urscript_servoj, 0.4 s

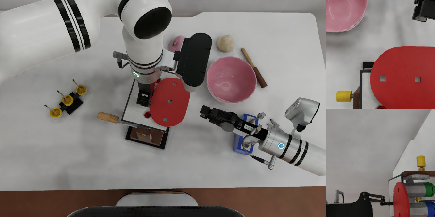R joints -5 112 -83 -62 111 81 -27, 302 -118 196, 45 88 -15, -1 -16 -99, 28. L joints -91 -97 142 56 -90 -81 42, 348 20 198, 0 0 -100, -97 26 0, 26. Camera 149 3 782, 27 -3 -96, -1 -100 3
servoj([-0.0798, 1.9464, -1.4486, -1.0777, 1.9336, 1.4179, -0.4690]) # right
rq_move(132) # right
servoj([-1.5924, -1.6972, 2.4821, 0.9828, -1.5745, -1.4144, 0.7397]) # left
rq_move(138) # left

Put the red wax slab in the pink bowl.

servoj([-0.0313, 1.9947, -1.4459, -0.9464, 1.9682, 1.4433, -0.5159]) # right
rq_move(134) # right
rq_move(144) # left
